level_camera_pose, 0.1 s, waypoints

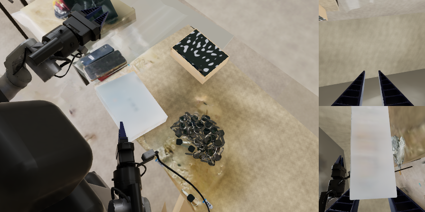R -138 900 259, -10 14 99, -20 97 -16, 46. L -194 713 616, 56 24 79, -80 -10 60, 29. Camera 958, 0 94 35, 100 0 0
R466725315490514599480597484046 L452678404556524579420490560029

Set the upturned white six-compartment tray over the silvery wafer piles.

R466725315491515598479596483066 L452678404557523579420491560030
